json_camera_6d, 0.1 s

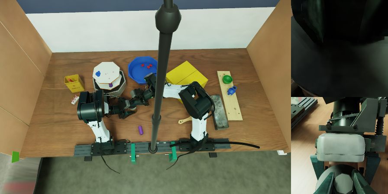R -80 36 981, -83 49 26, -34 -82 45, 19. L -89 72 1054, 86 -6 51, 32 84 -44, 58. Camera 992, 0 -47 -88
{"right": {"position": [-0.080, 0.036, 0.981], "rotation": [-0.437, -0.284, -0.854, -0.343, -0.825, 0.450], "gripper": 0.019}, "left": {"position": [-0.089, 0.072, 1.054], "rotation": [0.398, -0.539, -0.742, 0.321, 0.840, -0.438], "gripper": 0.058}}

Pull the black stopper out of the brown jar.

{"right": {"position": [-0.078, 0.035, 0.981], "rotation": [-0.433, -0.283, -0.856, -0.343, -0.826, 0.447], "gripper": 0.000}, "left": {"position": [-0.089, 0.072, 1.054], "rotation": [0.398, -0.539, -0.742, 0.321, 0.840, -0.438], "gripper": 0.045}}
